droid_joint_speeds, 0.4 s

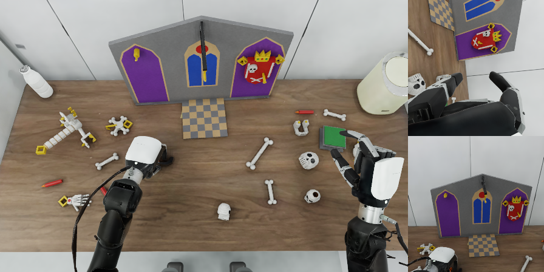R joints 9 -30 -9 -28 -33 4 -13, 396 -321 248, 83 41 -37, 44 -11 89, 43, tips -10 122 180, -7 187 174, -12 129 110, -34 125 105, -51 127 109. L joints -12 13 -12 -21 77 6 -55, 432 139 10, -4 -25 -97, 90 -44 8, 22, tips 52 134 169, 48 178 163, 41 131 105, 62 128 97, 78 128 96. Camera 149 0 849, 41 0 -91, -1 -100 0

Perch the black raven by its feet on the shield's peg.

[0.00, 0.00, 0.00, 0.00, 0.00, 0.00, 0.00, 0.50, 0.000, 0.000, 0.000, 0.000, 0.000, 0.000, 0.000, 0.000, 0.000, 0.000, 0.000, 0.000, 0.000, 0.000, 0.000, 0.00, -0.01, -0.01, 0.00, 0.02, 0.01, -0.01, 1.00, -0.007, 0.023, -0.006, -0.006, -0.020, -0.006, 0.000, 0.000, 0.000, 0.000, 0.000, 0.000, 0.000, 0.000, 0.000]
